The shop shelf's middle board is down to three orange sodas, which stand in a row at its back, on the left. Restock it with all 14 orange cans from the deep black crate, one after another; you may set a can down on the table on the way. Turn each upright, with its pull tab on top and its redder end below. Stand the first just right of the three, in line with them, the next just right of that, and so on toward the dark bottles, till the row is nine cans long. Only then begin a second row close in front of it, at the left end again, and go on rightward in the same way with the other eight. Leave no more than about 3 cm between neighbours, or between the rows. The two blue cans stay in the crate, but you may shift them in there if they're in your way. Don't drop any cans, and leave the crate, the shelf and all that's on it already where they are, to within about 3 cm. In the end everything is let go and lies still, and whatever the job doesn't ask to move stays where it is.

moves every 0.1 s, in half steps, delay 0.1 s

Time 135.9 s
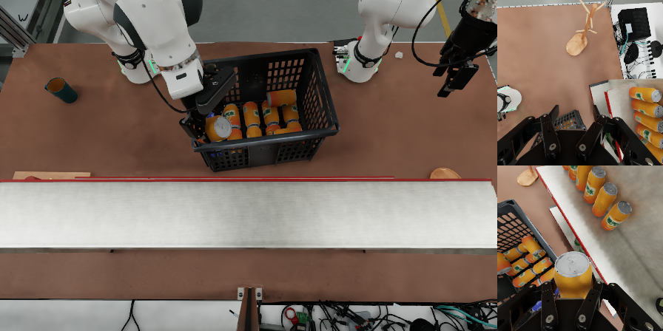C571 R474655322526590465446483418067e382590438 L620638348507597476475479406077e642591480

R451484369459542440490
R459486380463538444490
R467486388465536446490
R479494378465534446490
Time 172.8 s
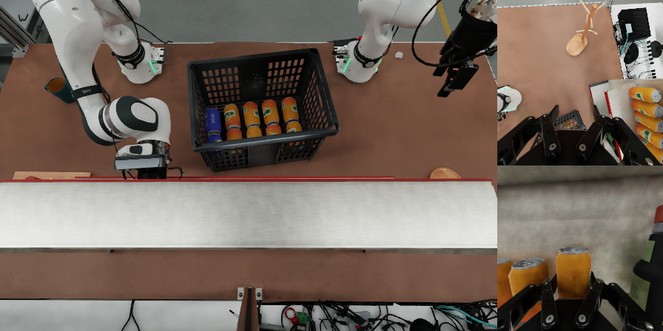C571 R435664261505505400400501495067e382602413 L620638348507597476475479406077e642591480

R506500494
hold
R498498504
R498498506
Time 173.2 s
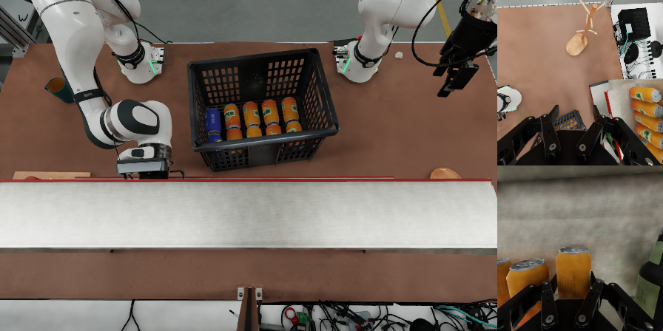C571 R436664259506504400400500494067e383603411 L620638348507597476475479406077e642591480

R498498506
R498498506
R498496506
R498496506
R498496506
R498496506
R498512506
R498528506
R498534506
R498538504
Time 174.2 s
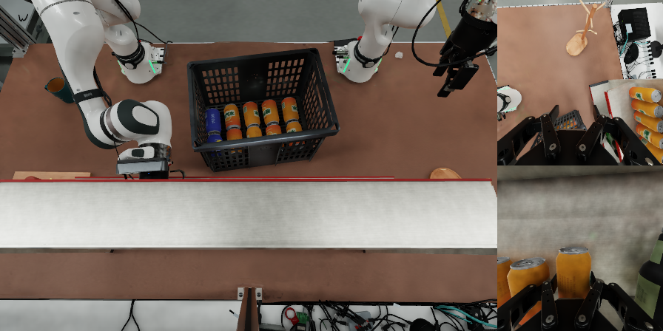C571 R436665259506505400400500494067e383603411 L620638348507597476475479406077e642591480

R498532500
R498526498
R498518496494502496490
R498514496494502496490e494508488
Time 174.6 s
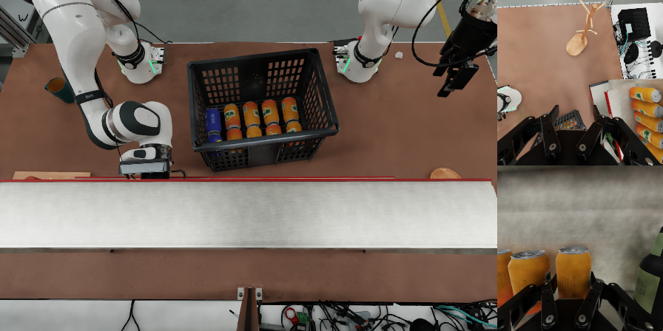C571 R436669260507506400400498493067e383604410 L620638348507597476475479406077e642591480

R498512498494502496490e494506488
R498512498496502494490
R496510498496504496490
R496510498
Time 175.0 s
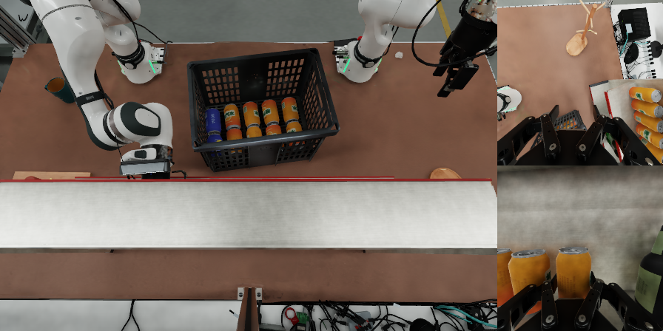C571 R436669260507505400400499493067e382604410 L620638348507597476475479406077e642591480

R500510498498502496514
R500508500498500496514
R500504500500500498514
R500502500500500498508
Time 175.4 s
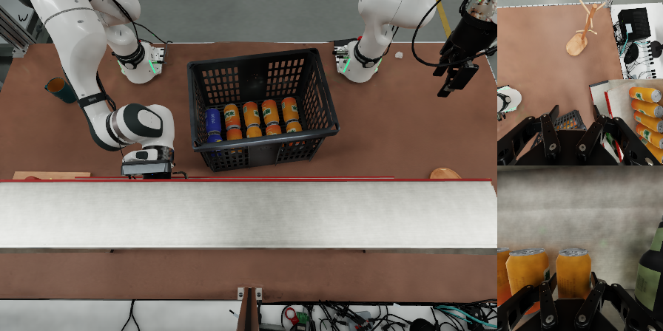C571 R436669259506503400400500494077e382605409 L620638348507597476475479406077e642591480

R500508502
R500508502
R500508502
R500508502
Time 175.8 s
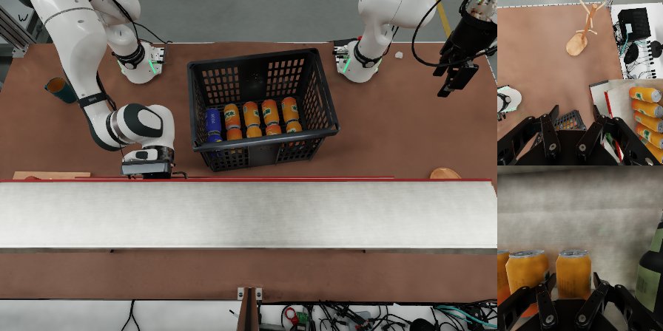C571 R436669259506503400400500494081e382605409 L620638348507597476475479406077e642591480

R500508502
R500508502
R500508502
R498504510 L478512502502508494500
R498500518 L454522504504516490500
R498496526 L412542509510530482500
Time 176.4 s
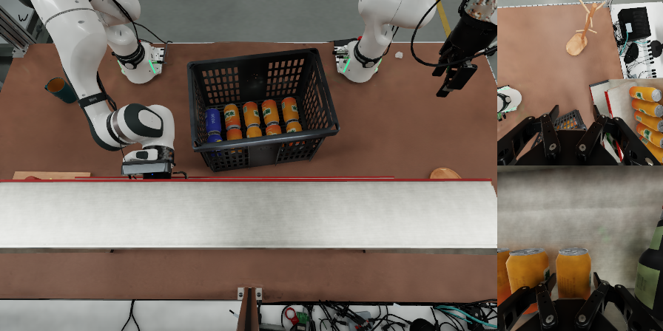C571 R436670260506503400400500494081e382605409 L618639349507597476474479406077e642591480

R498490532 L382560507512542476500
R496482540 L356576508514552470500
R494476544 L342586504516558466500
R493470552 L336592502514562466500
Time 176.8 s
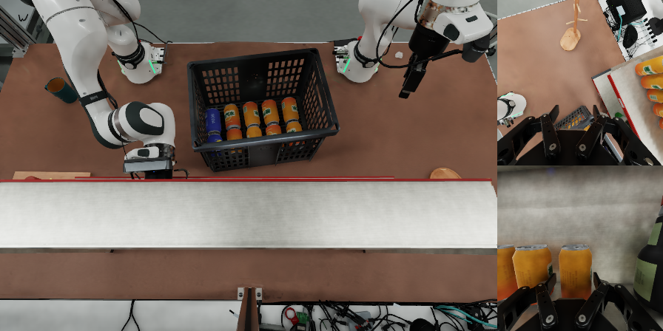C571 R437671263507505400400500493081e382603411 L600647353512597479452487413077e640590476

R491466556 L334594502512562466500
R487460568e481458560 L334594502508562470500
R485454578e479454570 L336594504506560472500
R473452582498510496500 L338596506506560476500
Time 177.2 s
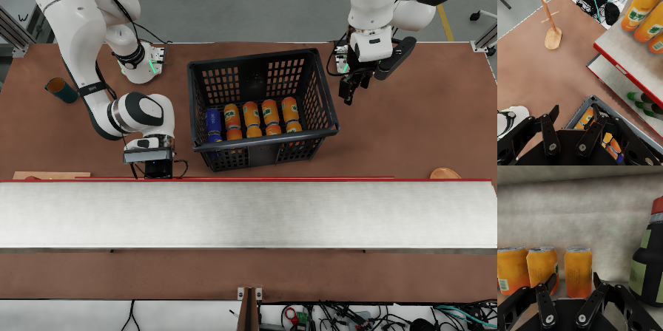C571 R438668270509505400400501491081e381599417 L570663357522595476424502436077e632587465

R461452582500516494500 L340600506506558480500
R441450591502528488500 L344610504506552484500
R427446597504536484500 L348618502506548486500
R405440611508550476500 L354632498508544492500
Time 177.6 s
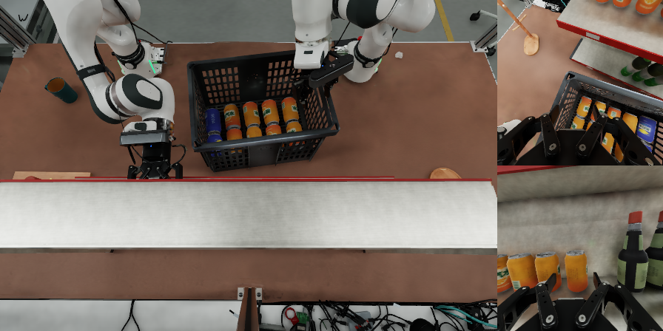C571 R434664279502507400400507499081e379594425 L549677361523593471410508457077e624587456

R389434619510558472500 L358642498508538496500
R377434625512566466500 L364652495510532500500
R371436625514568462500 L368658495510526504500
R369442623518568458500 L376656493510518508500
